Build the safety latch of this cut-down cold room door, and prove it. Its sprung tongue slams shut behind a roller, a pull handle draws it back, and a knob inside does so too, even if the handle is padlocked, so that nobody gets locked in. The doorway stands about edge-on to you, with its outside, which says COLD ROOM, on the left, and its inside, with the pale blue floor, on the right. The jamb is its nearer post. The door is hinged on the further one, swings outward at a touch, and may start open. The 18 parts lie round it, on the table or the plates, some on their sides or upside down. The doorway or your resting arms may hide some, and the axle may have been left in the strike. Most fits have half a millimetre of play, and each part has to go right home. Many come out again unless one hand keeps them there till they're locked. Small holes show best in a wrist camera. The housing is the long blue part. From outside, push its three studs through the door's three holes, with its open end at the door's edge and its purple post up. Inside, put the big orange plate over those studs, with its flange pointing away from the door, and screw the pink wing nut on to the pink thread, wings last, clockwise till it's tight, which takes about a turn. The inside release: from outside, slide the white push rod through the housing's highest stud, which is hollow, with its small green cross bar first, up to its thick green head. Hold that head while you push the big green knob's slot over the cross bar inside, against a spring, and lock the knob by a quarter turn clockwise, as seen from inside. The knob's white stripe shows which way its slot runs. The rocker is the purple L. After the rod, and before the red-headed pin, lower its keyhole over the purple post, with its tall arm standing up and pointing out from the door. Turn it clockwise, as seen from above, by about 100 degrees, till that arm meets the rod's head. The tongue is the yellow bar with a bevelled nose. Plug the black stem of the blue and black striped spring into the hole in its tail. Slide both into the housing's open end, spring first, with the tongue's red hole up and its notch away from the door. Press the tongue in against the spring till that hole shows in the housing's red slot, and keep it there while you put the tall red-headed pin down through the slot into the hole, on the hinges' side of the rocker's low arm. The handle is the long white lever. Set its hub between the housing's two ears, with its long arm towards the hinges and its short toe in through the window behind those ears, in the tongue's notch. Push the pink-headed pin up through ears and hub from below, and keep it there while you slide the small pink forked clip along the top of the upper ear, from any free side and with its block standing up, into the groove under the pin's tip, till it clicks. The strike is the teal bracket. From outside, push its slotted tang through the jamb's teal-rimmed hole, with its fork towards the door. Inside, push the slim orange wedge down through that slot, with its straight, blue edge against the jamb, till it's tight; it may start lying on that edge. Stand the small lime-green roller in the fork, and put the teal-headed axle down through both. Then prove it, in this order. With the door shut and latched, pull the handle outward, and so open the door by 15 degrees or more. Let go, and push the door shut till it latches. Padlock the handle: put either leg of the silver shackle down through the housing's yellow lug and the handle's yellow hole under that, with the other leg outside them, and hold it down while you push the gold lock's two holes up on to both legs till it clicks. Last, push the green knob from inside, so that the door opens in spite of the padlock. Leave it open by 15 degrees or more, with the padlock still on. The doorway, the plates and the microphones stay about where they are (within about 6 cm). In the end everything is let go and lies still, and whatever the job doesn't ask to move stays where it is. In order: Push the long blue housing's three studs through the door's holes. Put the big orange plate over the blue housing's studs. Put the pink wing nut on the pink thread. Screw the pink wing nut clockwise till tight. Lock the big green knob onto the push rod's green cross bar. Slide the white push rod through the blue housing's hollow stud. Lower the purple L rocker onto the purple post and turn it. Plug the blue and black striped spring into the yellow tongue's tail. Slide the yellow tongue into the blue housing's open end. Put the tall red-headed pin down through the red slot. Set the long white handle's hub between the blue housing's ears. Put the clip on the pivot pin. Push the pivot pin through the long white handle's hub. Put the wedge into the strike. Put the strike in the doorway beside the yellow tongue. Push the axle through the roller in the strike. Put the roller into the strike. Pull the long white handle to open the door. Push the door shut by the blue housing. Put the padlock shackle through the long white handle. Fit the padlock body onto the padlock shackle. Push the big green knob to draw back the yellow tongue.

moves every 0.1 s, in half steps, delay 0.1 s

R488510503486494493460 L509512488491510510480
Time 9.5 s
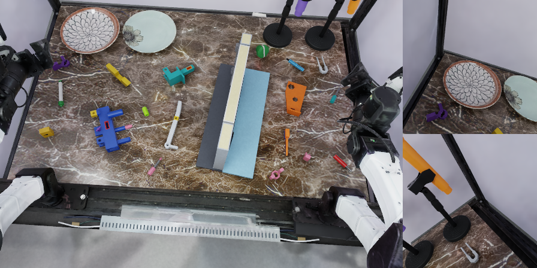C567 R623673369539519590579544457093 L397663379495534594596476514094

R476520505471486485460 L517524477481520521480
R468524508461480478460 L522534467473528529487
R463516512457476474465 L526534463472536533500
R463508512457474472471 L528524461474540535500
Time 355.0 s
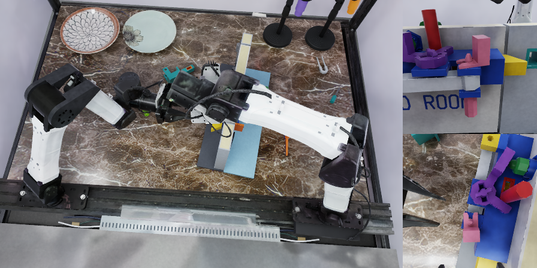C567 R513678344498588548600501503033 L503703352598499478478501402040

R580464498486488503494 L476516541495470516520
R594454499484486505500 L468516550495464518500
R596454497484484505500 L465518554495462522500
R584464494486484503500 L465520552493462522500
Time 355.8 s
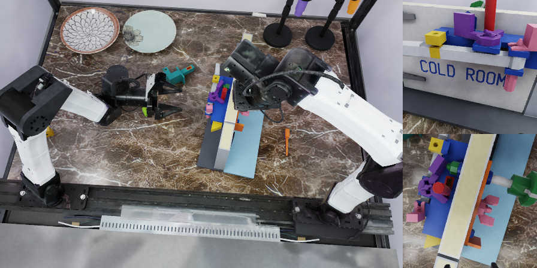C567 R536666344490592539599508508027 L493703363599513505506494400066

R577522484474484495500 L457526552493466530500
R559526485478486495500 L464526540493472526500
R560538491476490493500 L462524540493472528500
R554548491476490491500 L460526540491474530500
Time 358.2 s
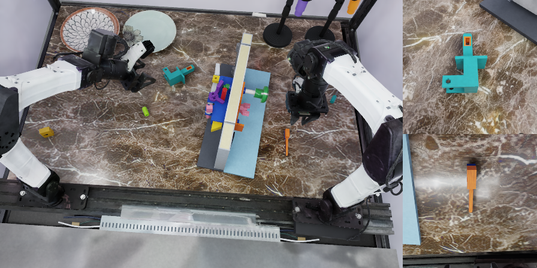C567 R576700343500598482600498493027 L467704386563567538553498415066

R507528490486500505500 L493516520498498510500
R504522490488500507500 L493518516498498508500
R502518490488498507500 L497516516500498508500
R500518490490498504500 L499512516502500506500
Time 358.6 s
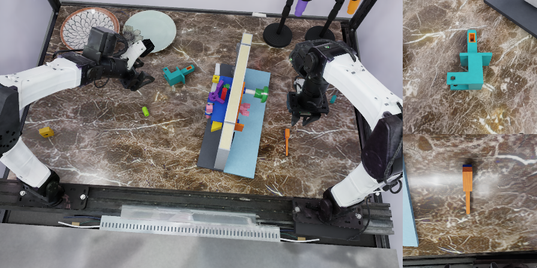C567 R577701343500598480600498492027 L466704387561569538554499416066

R502518490490498504500 L501512516502500506500
R500518490490498504500 L501510514
R500516490490500504500 L501510512
R500510494494500502500 L500506508
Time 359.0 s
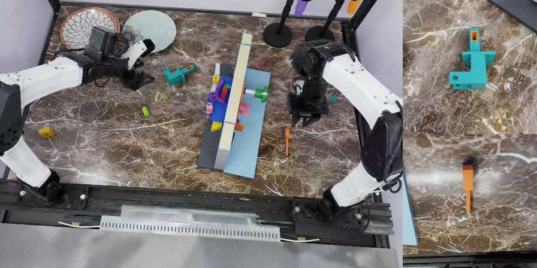C567 R577703342499597477600499493027 L466706388560570538554500416066

R500504498 L500502504
hold
hold
hold
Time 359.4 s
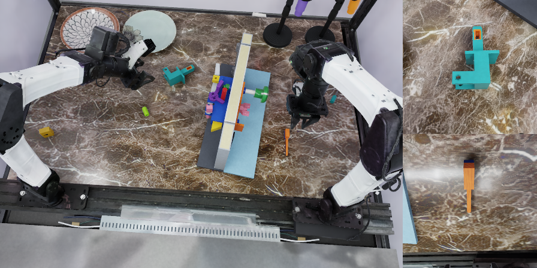C567 R577704342498597475600500493027 L466706389559571539554501416066

R503522518502500498500 L525512513502500496500
R506546538506500498500 L547526526504500494500
R508552544506500496500 L556528529506500494500
R510558546506500496500 L556532529504498494500
R508552546508500496500 L555528525506498494500
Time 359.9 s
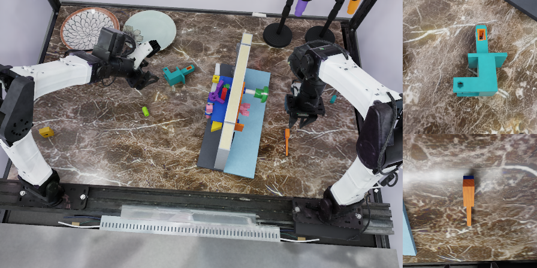C567 R578710345498597475600500492027 L469712392559571538554501416066

R508550542506500496500 L552526529506498494500
R508550536506500496500 L547532526504498494500
R505548524506500496500 L541530520500498496500
R505546516 L537524516
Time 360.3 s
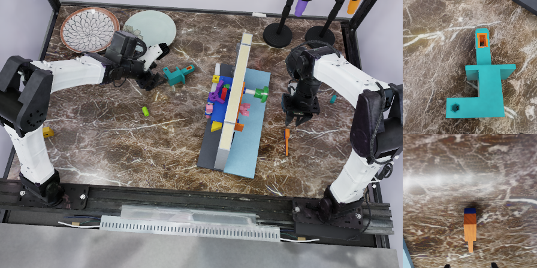C567 R578718350497597475600501491027 L475719395559571538553502415066

R502542506504500498500 L535514512
R498538502 L532510508
R498530502 L528506507
R498524500 L524498505
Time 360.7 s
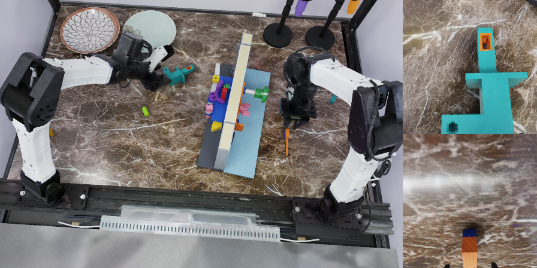C567 R578724350497597475600501491027 L477723397558572538554502416066

R500520500502498498500 L520494501
R500518498 L518490499
R500512498 L518492499
R500514498 L516492499
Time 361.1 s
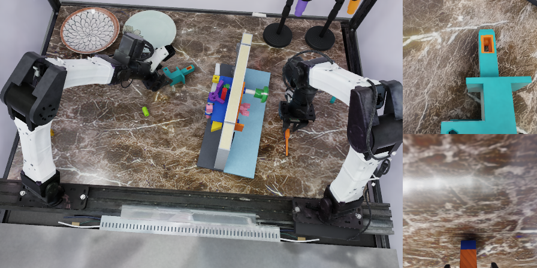C567 R578727349497597475600501491027 L478724398558572539554502416066

R500514496 L516492497
R500516494498500498500 L514492497
R500512496 L510496498
R498508500 L504498500
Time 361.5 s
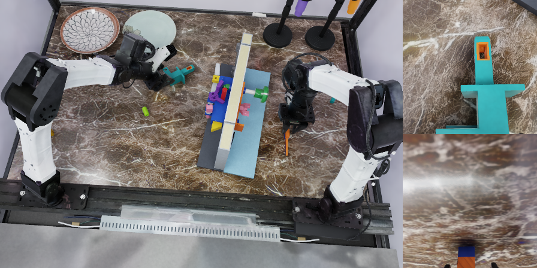C567 R578729348497597475600500491027 L480723398559570539554501416066

R498504500
hold
hold
hold
R500502498500500498474 L498502500498502502475
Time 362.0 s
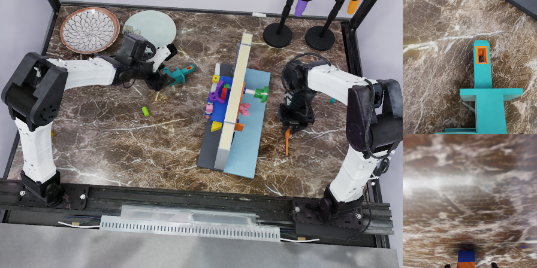C567 R578729348497597475600500491027 L480723398560570539554501416066

R500502498500498498474 L498502500498502502475
R500502498500498498487 L498502500498502502484
R500500500500498498489 L498502498498502502490
R500500500500498498489 L498502498500502502490
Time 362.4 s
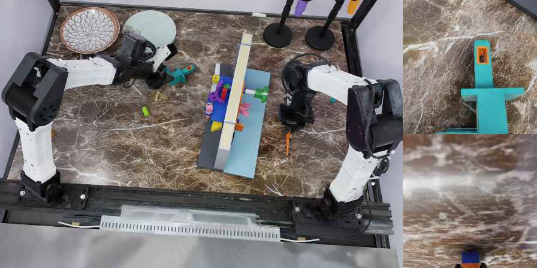C567 R578729348497597475600500491012 L481723398560570539554501416051

R500500500500500498489 L500502498500502502490
hold
hold
hold
hold
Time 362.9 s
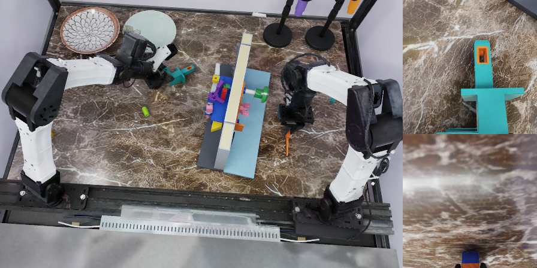C567 R578729348498597475600500491012 L480723398559570539554501416051

hold
hold
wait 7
R500468490496498502490 L496480490496502502490
R497436480492498502490 L493458482494504504490
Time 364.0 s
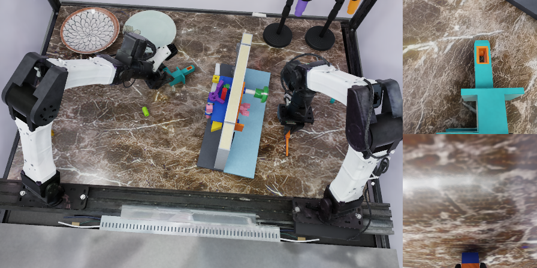C567 R578729348498597475600500491011 L480723398559570539554501416051

R489406481502492510490 L492442456494512502490
R477384489515486519490 L491426432496520500490
R471376487527484527490 L492418414502526496490
R467378488532482530490 L493420402504528494490
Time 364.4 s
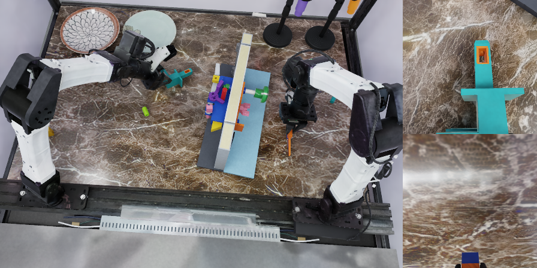C567 R577720346497597474600501493011 L478719393558574534550500414051

R469396485529482529490 L495434402504526494490
R469408485527480527490 L495448400502528494490
R467414486527478527490 L493454400500528494490
R465414490529478529490 L493454398500530494490
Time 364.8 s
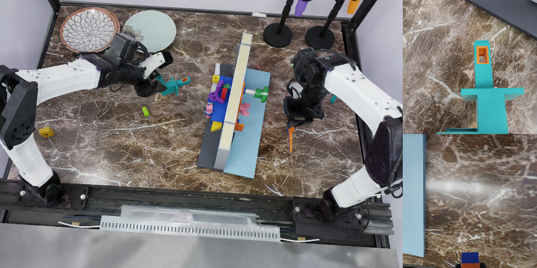C567 R573707344488598487599513500011 L476711380561574528540501408051

R466416492534476530490 L493452396500532494490
R464420494536476530490 L493452394502532494490
R464426496535476528490 L491456396500532494490
R462434494536476530490 L493460394498534494490
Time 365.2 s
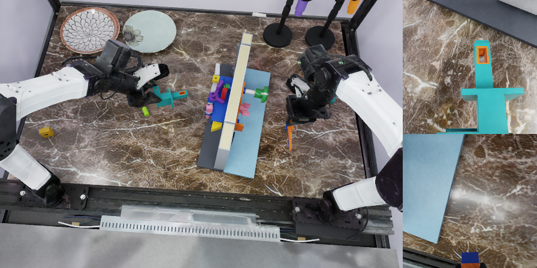C567 R570697342478598498597522511011 L474706367564574520528502404051

R462440492536476530490 L495464392496536494490
R464448496533478528490 L497470402496534494490
R462456492536474530490 L501472402494536494490
R458460492540470532490 L507468402494538494490
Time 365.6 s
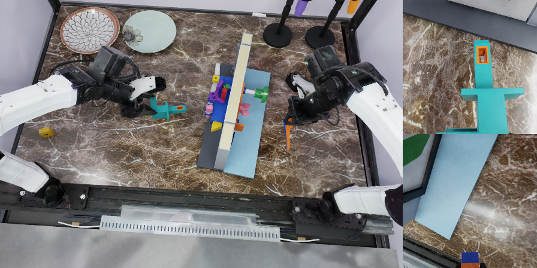C567 R566690340468595507593529521011 L473701355566574510513502401051

R453460488546468534490 L519466407496540494490
R447454491550464538490 L530460412496542492490
R446448493552464537490 L541456434498538490490
R446448497554462537490 L548450454497534488490
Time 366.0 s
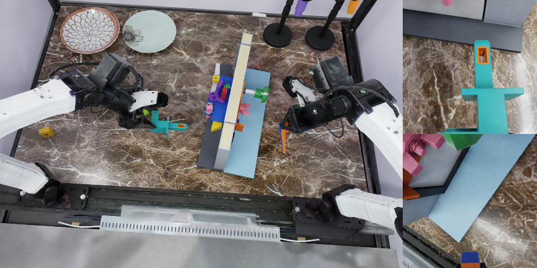C567 R561687336456589516586536537011 L475699343566575497495500400051

R446448497554462537490 L550458467497526488490
R446448495556460537490 L547470472496520490490
R446444495556460537490 L549476474496514492490
R446442495558460537490 L555476477496510490490
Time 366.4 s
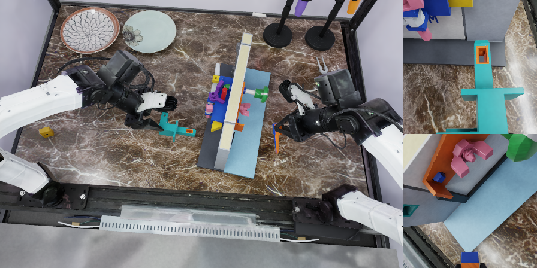C567 R556683333443579523574538555011 L482694340567574490483501401051

R446440493558460537490 L563476477496506490490
R446438493558460537490 L567480479496504492490
R445436491560460537490 L567480481496502492490
R447434491560460537490 L564478489498498490490
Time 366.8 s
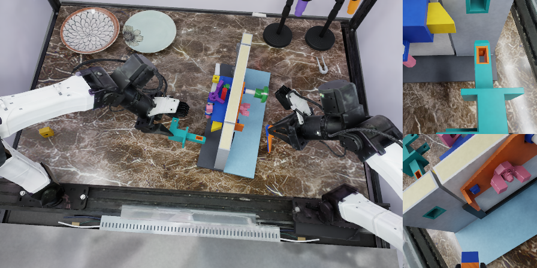C567 R550680330430566527560535572011 L490694336566573484477500403051

R449434486562460537490 L544480498500496492490
R451432486562462537490 L526480503500494492490
R462438492552470531490 L516478507502494492490
R464438492550472530490 L512478507502494492490
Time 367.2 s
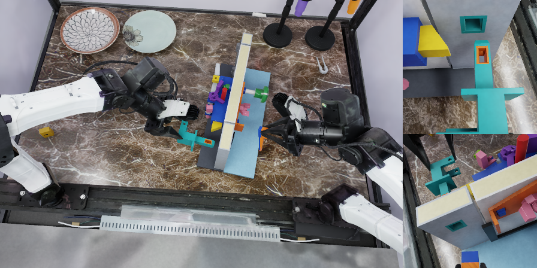C567 R545676327419552526545527585011 L495694334566573483476499403051

R468440494547474528490 L512480505502494492490
R467446488547474526490 L512480505502496492490
R476450491541478522490 L512480503502496492490
R478450491539480522490 L508482502502498494490
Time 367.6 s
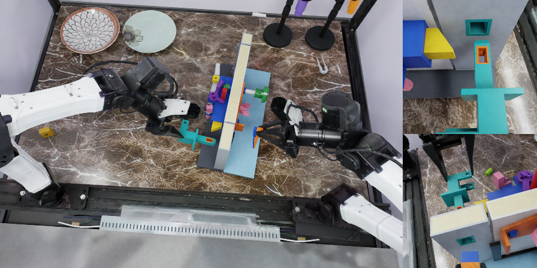C567 R541674326413543524535519592011 L496694335567572484478499403051

R480450493539480522490 L506486500
R479452489539480522490 L502488500
R479452485539478522490 L500490500
R481452487537480522490 L498490500
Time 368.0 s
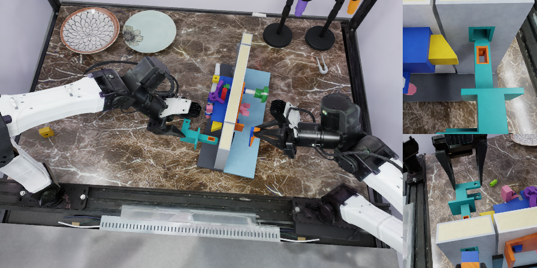C567 R539672325410537522529513595011 L497693335568571485478500402051

R486454491533484518490 L498492500
R490458493529488517490 L498496500
R494462494525490515490
R494464494523492513490 L498504500
